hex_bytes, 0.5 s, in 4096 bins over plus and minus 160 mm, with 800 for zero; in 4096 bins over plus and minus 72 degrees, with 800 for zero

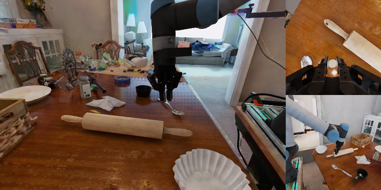R 88 214 484, 10 98 -19, -89 0 -46, 18. Camera 329, 1 40 92, 100 -3 0

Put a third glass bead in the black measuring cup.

10268679380575079AFFF
